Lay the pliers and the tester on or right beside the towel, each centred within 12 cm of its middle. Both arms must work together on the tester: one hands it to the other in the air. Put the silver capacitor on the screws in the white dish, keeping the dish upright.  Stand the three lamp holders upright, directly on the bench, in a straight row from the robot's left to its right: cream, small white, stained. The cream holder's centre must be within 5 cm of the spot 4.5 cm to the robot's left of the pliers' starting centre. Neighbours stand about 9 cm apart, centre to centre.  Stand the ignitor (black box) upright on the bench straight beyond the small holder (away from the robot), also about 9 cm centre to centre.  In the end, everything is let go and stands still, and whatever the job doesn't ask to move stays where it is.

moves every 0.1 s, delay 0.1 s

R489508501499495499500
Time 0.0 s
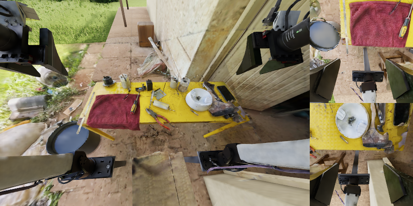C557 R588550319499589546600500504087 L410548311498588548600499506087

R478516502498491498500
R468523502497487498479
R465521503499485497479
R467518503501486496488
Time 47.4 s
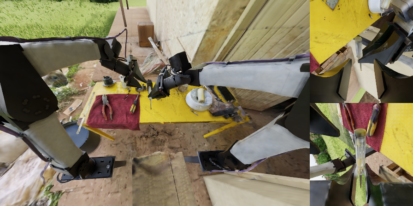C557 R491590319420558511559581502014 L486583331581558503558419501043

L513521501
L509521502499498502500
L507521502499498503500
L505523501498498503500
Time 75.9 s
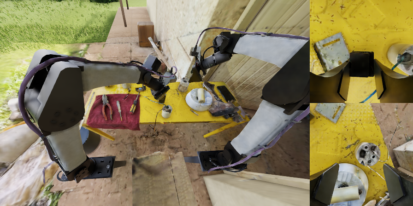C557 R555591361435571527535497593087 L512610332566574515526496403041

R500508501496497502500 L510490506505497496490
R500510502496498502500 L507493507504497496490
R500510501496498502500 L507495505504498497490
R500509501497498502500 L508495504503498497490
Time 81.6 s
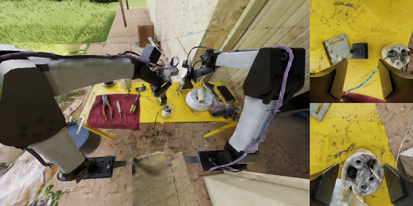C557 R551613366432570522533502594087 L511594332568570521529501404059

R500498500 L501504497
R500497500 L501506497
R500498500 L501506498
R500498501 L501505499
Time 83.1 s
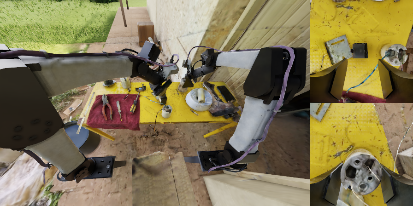C557 R551612366432570523533501594067 L511593331569570520528500404059

R500500501500500500460 L500504500
R500500501500500500460 L500504500
L491502505500498500500
L481500510500497500500
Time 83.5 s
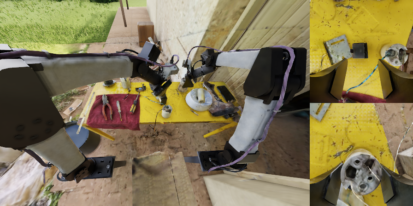C557 R551612366432570523533501594067 L511594331568570520528500404059

L469498516500495500528
L460494522501494499528
L468492515501495499517
R497487505 L468490512502496499500
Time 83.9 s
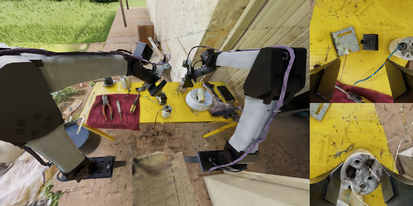C557 R551612366432570523533501594067 L500597338566571524536498407087

R494475508 L468486511502497499500
R492472509 L470484510503497499500
R488468506 L465481513503496499500
R485468499497500502490 L463480512503496499500
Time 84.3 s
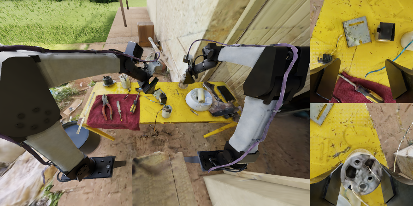C557 R550602370433570525533498594067 L490598344564571528541498409087

R486471496496501501490 L466480509502497499500
R486479481496501501490 L466478510503496499500
R487489467496501501490 L467477510503496499500
R489492456496501501490 L468476511503497499500
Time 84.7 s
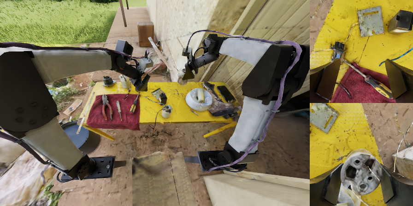C557 R546598363434572521533503594067 L479598348562572531547498412087

R489490455 L467475512504496499500
R489489461504500502490 L468473514504496499500
R489493463506501502490 L468474514504496499500
R491496478506501502490 L478475510504498499500
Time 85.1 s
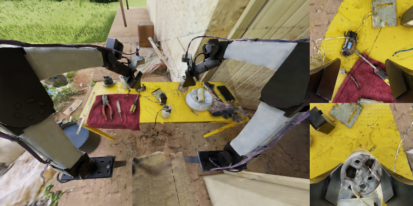C557 R544597347434573518532506594067 L468596354560571536552499415087

R491498478505501502490 L477479510503498499500
R491499477506501502490 L476482510502498499500
R491501467505501502490 L470483513502497499500
R492498475504501502490 L476487510
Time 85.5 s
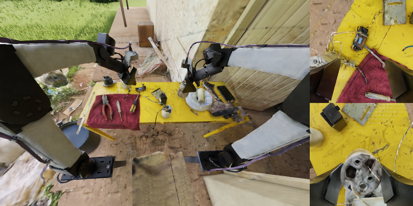C557 R542598336434573517532507594067 L460592358559569541556501417087

R491497478505501502490 L476492509500498500500
R491500476506501502490 L476494509499498500500
R491504465504501502490 L471492513499497500500
R492502474504501502490 L476492510499497500500
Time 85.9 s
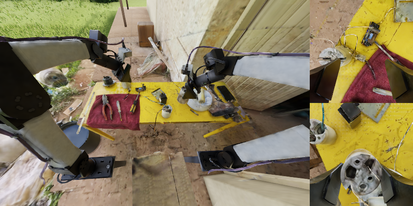C557 R540599326434573518532506595067 L453592361558570542558501419087

R492504478504501503490 L476493509499497500500
R492508481505502502490 L479496508499498500500
R492513476504502502490 L477496510499497500500
R492510481504501502490 L479497508
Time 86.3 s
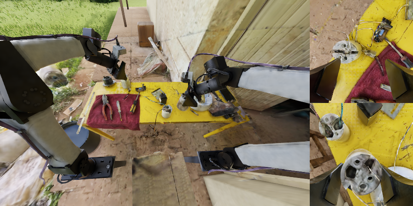C557 R538602315434573517532506595067 L445592366555570545562501422087

R494510493505502503490 L484499506499498499500
R496512503505502503490 L490501504
R496514506505502502490 L492502504500499499500
R496513506505501502490 L493500505
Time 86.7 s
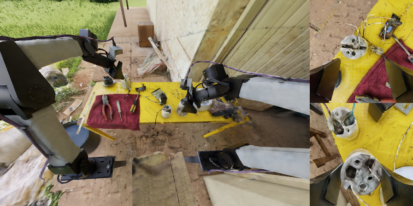C557 R538605312434573518532506594067 L442594367555570545564500423087

R496512506504501502490 L493498506
R496513504504501502490 L493498507
R496514504503500502490 L493499508
R496515503503500502490 L493498509503499500500
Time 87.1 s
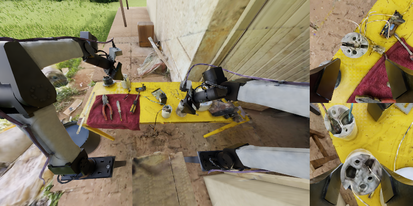C557 R538608312434573520533504594067 L441597367555571544564498423087

R496514503502500502490 L493495510503499500500
R496512503 L495493509504499500500
R496510503 L495493508503500500500
R496509503 L496492507503500500500
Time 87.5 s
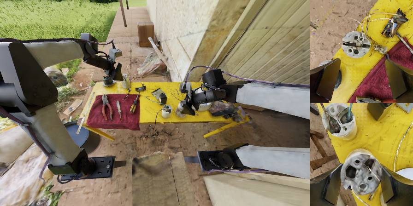C557 R538609313434572520533503594067 L440598368554571545565498424087

R496509502 L496492507
R496509502 L496492506
R497509502 L496491506503500500500
R497507501 L497492504
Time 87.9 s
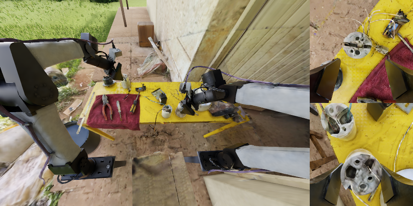C557 R538610313434572520533503594067 L439597369554571546565499424087

R497503502 L498495502
R497499503 L500498500
R498498503
hold
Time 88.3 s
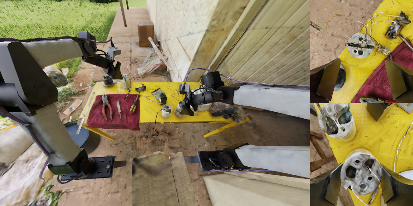C557 R537611313433571522533502594067 L439596370554570547565501424087

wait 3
R499504499 L503507505
R498507500 L506515511
R498507500 L510526515
R498504500 L513533516
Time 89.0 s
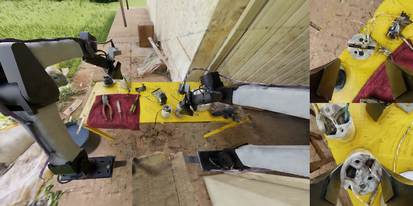C557 R537612314433571522533502594067 L439601372555570546564500424087

R499502499500500500517 L515536515
R499502498500500500517 L517536514
R500502498499500500515 L513527509
R501504496 L508521504
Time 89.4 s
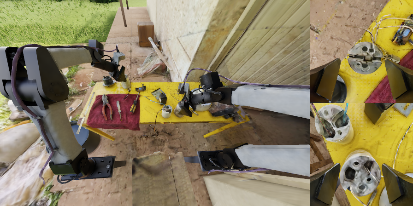C557 R536612315432570523533501595083 L443608376556569546563501423087

R505493495 L504513501
R508482494 L503510499
R511467493 L503511498498497501500
R512452495 L503511497498497501500
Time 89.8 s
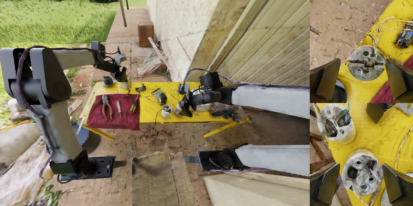C557 R537611313433571520533504594083 L443609377556568547564501423087

R512451499 L503510497498498501500
R520456496 L501505499
R528462491498499498500
R530465490497499497500 L498501500
